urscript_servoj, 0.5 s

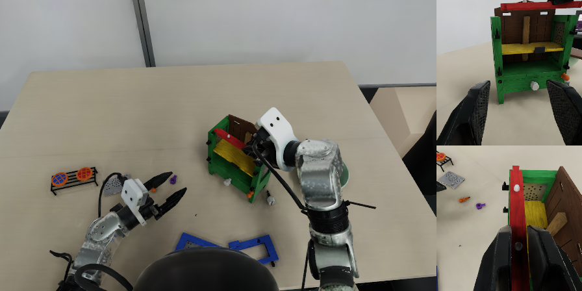R joints -64 -28 1 -1 -10 74 69, 395 -80 196, 56 64 -52, 75 -66 1, 14. L joints -23 37 -14 7 -39 -6 -35, 352 77 125, 64 -76 9, -76 -64 0, 49. Camera 19 2 671, 63 -3 -78, -2 -100 2
servoj([-1.1162, -0.4852, 0.0162, -0.0193, -0.1728, 1.2848, 1.2050]) # right
rq_move(213) # right
servoj([-0.3941, 0.6457, -0.2438, 0.1269, -0.6865, -0.1021, -0.6163]) # left
rq_move(102) # left

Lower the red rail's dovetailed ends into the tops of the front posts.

servoj([-1.1370, -0.4498, 0.0084, 0.0450, -0.1667, 1.2315, 1.1786]) # right
rq_move(255) # right
rq_move(99) # left
